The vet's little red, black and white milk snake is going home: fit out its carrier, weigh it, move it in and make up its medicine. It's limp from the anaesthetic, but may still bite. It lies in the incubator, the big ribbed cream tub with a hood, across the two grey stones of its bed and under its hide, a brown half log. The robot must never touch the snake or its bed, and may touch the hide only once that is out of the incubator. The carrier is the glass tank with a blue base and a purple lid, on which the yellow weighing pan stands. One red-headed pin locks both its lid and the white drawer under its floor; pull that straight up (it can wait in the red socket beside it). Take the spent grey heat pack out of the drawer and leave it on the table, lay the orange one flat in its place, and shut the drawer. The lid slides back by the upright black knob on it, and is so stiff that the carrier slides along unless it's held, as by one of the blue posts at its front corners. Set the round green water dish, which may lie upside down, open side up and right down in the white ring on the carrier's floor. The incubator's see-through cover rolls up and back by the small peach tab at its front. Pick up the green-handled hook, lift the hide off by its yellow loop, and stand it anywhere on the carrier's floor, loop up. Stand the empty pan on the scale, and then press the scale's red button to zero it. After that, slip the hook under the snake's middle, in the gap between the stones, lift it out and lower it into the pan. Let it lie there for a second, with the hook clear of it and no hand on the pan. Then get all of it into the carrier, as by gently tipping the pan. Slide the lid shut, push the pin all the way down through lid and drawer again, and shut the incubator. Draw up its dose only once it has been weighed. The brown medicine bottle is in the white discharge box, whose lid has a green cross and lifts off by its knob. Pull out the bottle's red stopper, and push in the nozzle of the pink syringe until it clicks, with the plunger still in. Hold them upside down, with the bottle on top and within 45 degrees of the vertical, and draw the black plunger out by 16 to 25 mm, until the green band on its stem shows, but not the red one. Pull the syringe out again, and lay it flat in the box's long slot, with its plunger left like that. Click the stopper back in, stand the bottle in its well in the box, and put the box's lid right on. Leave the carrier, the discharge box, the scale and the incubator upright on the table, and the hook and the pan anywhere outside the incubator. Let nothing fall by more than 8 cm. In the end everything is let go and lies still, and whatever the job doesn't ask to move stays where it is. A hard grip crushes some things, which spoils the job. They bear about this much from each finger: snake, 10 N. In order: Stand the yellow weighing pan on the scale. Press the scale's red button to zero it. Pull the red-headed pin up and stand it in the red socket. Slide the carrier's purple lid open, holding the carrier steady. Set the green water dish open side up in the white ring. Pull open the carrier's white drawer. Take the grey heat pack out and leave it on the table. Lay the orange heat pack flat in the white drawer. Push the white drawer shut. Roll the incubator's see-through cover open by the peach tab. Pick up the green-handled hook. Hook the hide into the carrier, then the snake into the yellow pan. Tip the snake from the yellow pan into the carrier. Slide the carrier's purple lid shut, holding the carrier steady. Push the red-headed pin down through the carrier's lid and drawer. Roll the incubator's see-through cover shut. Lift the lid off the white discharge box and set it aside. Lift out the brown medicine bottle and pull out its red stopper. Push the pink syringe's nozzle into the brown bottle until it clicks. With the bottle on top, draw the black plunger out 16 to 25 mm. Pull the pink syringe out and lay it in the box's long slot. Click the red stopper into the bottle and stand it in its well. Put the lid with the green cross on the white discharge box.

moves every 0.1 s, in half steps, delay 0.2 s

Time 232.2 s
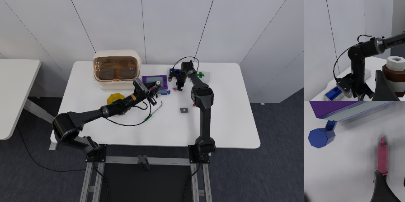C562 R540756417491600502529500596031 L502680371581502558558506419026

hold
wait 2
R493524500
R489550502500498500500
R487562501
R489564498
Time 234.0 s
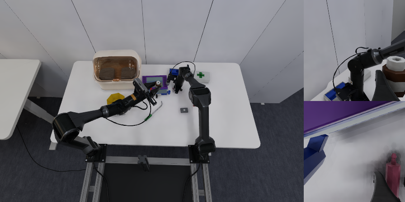C562 R538768418490599503527499596018 L502680371581502558558506419026

R501502498498500499487
R501502498498500499487
R500500500500500500487
R503472502504498498490
R504444505508494496490
R502416516523482487490
R502396526538472479490
R501390527548460474490
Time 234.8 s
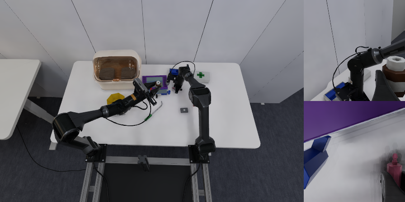C562 R537764418492599506525497597014 L502680371581502558558506419026

R503390528555454472490
R503388517556452470490
R505386511558450471490
R503380499557448473490
R500376493557446476490
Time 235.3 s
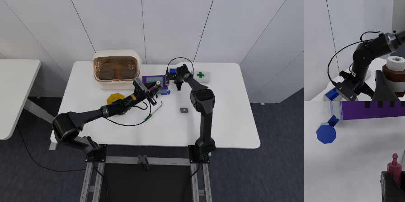C562 R537747420502595532496468595014 L502680371581502558558506419026

R494372484556446477490
R491368477558446478490
R484366470558446478490
R481364463558446481490
R476362457560448482490
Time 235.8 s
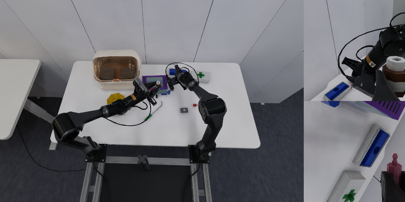C562 R536725416498577564457442569014 L502680371581502558558506419026

R473360451560448482490
R470360444562450483490
R469360438560450485490
R468360433562452483490
R468364428562454483490
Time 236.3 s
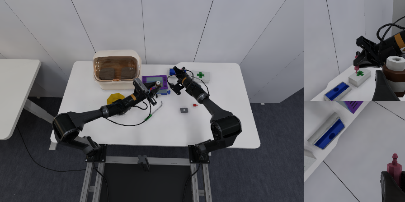C562 R531697406477547585430431519014 L502680371581502558558506419026

R469368424562456479490
R467374423562456479490
R462384420559456477490
R457394416558454474490
R447412417554454469490
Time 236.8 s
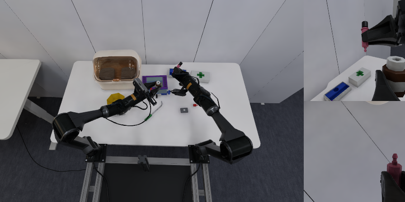C562 R524675393455519587424440473014 L502680371581502558558506419026

R440424417552452469490
R431442423547448466490
R422452426545446465490
R427470440537450469490
R436488455529458471490
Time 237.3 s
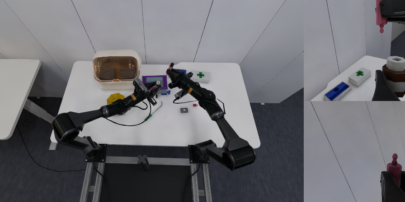C562 R510659377426503567434474429014 L502680371581502558558506419026

R452506471519470479490
R467514481512478486490
R481520489507488493490
R489522495505494496490
R495516497
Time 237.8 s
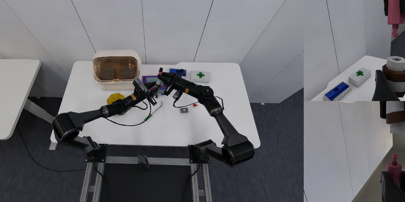C562 R501660371414507551448492415014 L502680371581502558558506419026

R497508498
R499500497
hold
hold
hold
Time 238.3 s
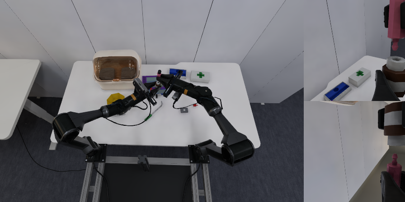C562 R500663371414507550449493414014 L502680371581502558558506419026

R508504498
R514510497501500503490
R511508498
R508500498
R506494499
R506494499
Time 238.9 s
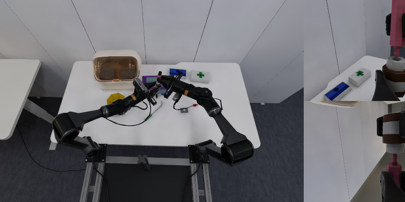C562 R501665371413507550450492414014 L502680371581502558558506419026

R506494499
R504494498
R504494498
R502494497
R501496498
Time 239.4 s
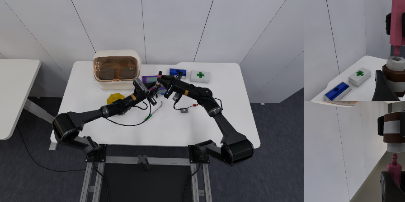C562 R501664371414507550450492414014 L502680371581502558558506419026

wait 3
R500504500
R500510500
R500514500
R499514502
R497516501
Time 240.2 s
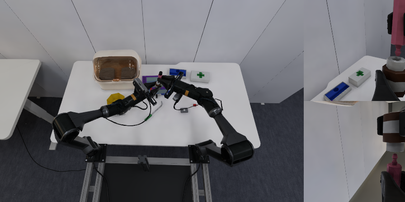C562 R501665370414506550450492414014 L502680371581502558558506419026

R497518501
R494524501
R494530501
R494536501
R493540503
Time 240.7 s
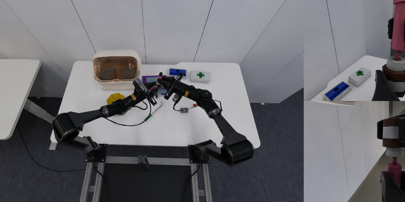C562 R501666370414504551449493414014 L502680371581503558558506419026

R493542503
R493544503496498495490 L499496502
R493538503496498495490 L499496502
R495534504496498495490 L499496502
R495530504493498496490 L499496502
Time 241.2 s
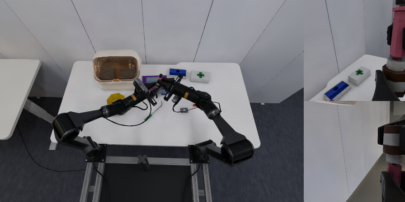C562 R501669370414502551449494414014 L503680371581503558558507419026

R493530503493498496490 L499496502
R493530503493498496490 L499496502
R493530503493498496490 L499496502
R495520504493498496490 L499494502
R499504502496498495490 L500492500
